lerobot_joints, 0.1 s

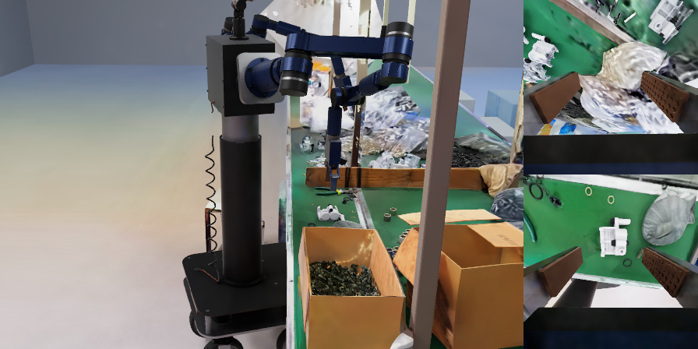R joints -16 40 -122 76 65 99, 230 -244 130, 1 5 -100, -20 -98 -5, 74. L joints 8 28 -76 85 -57 -40, 613 435 216, 32 -2 -95, -18 98 -8, 74. Torso joints 89. Base. Camera -530 -1981 860, 26 90 -34, 96 -28 0
{"right_j1.pos": -15.7, "right_j2.pos": 39.7, "right_j3.pos": -122.4, "right_j4.pos": 75.6, "right_j5.pos": 65.0, "right_j6.pos": 98.6, "right_grip.pos": 99, "left_j1.pos": 8.2, "left_j2.pos": 28.0, "left_j3.pos": -76.0, "left_j4.pos": 84.7, "left_j5.pos": -56.9, "left_j6.pos": -39.7, "left_grip.pos": 98, "t1.pos": 89.2, "forward.pos": 0.0, "left.pos": 0.0, "turn_left.pos": 0.0}

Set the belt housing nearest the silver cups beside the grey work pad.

{"right_j1.pos": -15.2, "right_j2.pos": 39.3, "right_j3.pos": -122.7, "right_j4.pos": 76.0, "right_j5.pos": 65.1, "right_j6.pos": 98.6, "right_grip.pos": 100, "left_j1.pos": 8.2, "left_j2.pos": 28.0, "left_j3.pos": -76.0, "left_j4.pos": 84.7, "left_j5.pos": -56.9, "left_j6.pos": -39.7, "left_grip.pos": 100, "t1.pos": 89.2, "forward.pos": 0.0, "left.pos": 0.0, "turn_left.pos": 0.0}
